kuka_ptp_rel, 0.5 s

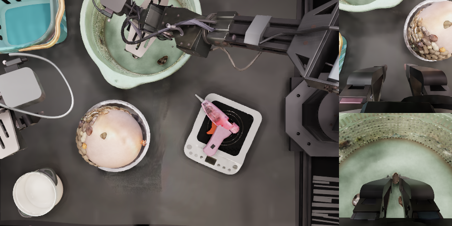R joints -24 25 15 -6 14 6, 228 11 23, 27 54 -80, 90 -44 0, 9. L joints -3 -14 21 8 74 -31, 20 165 215, 8 -16 -98, -90 -43 -1, 27. Camera 22 -132 689, -3 8 -100, 0 -100 -8

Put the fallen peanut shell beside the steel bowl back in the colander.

R: PTP_REL {A1 0.04, A2 0.83, A3 0.07, A4 -0.39, A5 -0.87, A6 0.43}
R: GRIP(2.0)
L: GRIP(27.8)
